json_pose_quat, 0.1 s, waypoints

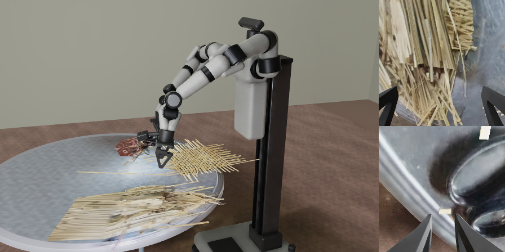R 333 -340 21, 0 0 -100, 99 10 0, 23. L 507 269 161, 20 -5 -98, -29 -96 -1, 89. Camera 910 1703 847, -32 -88 -34, -94 34 0
{"right": {"position": [0.333, -0.340, 0.021], "rotation": [0.000, -0.669, -0.743, 0.003], "gripper": 0.023}, "left": {"position": [0.507, 0.269, 0.161], "rotation": [0.010, 0.984, -0.144, 0.101], "gripper": 0.089}}

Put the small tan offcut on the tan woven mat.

{"right": {"position": [0.334, -0.339, 0.016], "rotation": [-0.004, -0.669, -0.744, -0.005]}, "left": {"rotation": [0.007, 0.984, -0.145, 0.100], "gripper": 0.090}}
